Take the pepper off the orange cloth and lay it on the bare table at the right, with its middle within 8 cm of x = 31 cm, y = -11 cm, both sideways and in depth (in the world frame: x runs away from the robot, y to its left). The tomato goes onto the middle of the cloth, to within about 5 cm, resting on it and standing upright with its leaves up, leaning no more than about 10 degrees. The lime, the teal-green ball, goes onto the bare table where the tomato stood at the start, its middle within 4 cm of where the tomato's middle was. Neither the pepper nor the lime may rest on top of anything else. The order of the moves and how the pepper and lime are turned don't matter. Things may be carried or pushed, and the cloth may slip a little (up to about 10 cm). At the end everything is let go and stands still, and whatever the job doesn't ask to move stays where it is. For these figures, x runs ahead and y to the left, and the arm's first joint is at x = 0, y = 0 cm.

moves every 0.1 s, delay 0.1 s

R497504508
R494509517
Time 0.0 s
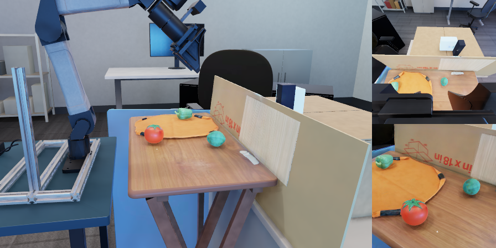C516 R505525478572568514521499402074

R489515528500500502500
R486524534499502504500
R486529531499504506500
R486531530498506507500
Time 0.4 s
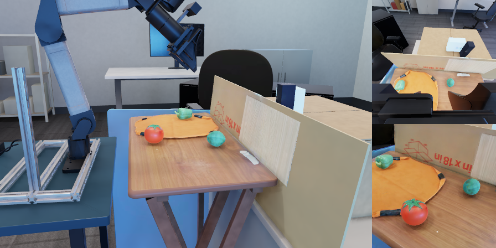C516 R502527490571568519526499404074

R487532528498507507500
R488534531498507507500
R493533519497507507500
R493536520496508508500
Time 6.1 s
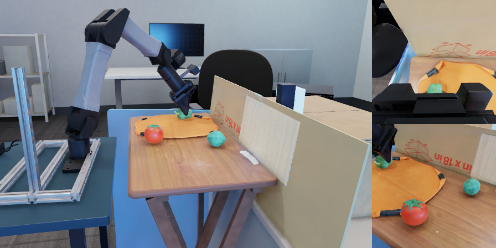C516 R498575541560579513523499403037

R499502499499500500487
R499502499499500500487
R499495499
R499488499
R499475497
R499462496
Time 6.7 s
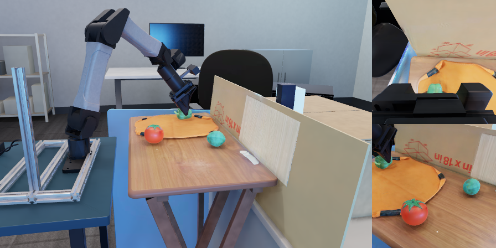C516 R498574541559580512523498403037

R500457494
R502456492
R501464492503501498490
R501467494503501498490
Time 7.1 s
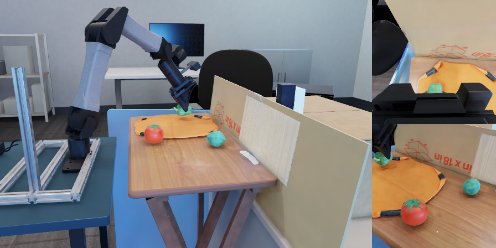C516 R498571538557582509523495403037

R502468499505500497490
R502468502505500496490
R503468503506500495490
R504467503506500495490
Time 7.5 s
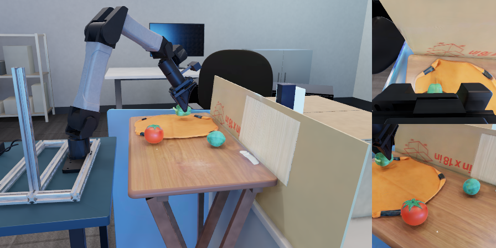C516 R497570537555583509523495403037

R504470504505500495490
R504478504504500496490
R502492501
R499504498
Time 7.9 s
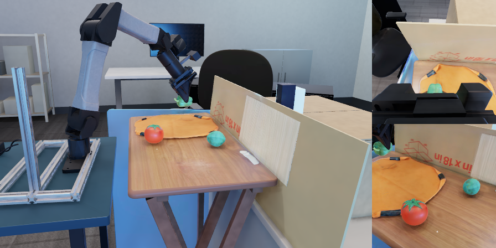C516 R498560539560579514523500403037

R499508497
R499508498
R499508498
R499507498
R499507498
R499507498
R499507498
R499507498
R499507498
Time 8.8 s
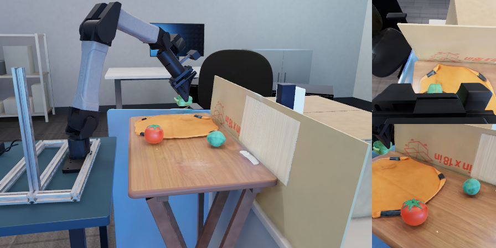C516 R498561539560579514523499403037

R500505499
R501504500
R501503500
hold
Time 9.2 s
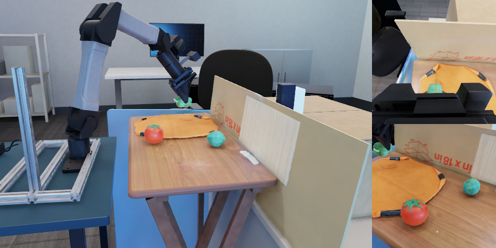C516 R498562538559580513523499403037

hold
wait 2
R501496490
R501492479
R502488466
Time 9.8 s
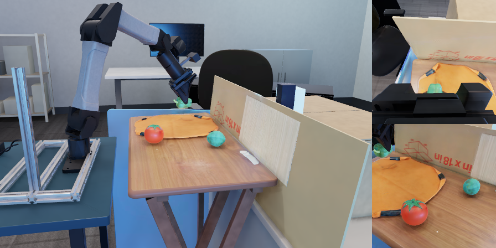C516 R498565536558581511523496403037

R502477460503501498490
R502466461506499496490
R500467477507498496490
R499474478507497497490
